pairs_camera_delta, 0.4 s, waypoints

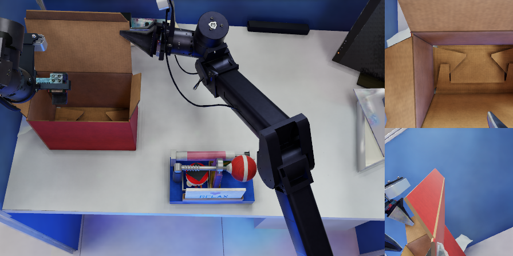R -141 -200 778, -98 -13 -13, -4 -55 83, 3. L -316 -70 744, -5 5 100, 100 0 5, 87. Camera 868, 5 -43 -90

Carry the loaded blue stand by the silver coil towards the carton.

R: position x=+9 y=+2 z=+1 rotation rx=+0.1 ry=-0.1 rz=-0.1 grip=+23 | L: position x=+35 y=+16 z=-40 rotation rx=+0.0 ry=+0.1 rz=+0.0 grip=+1
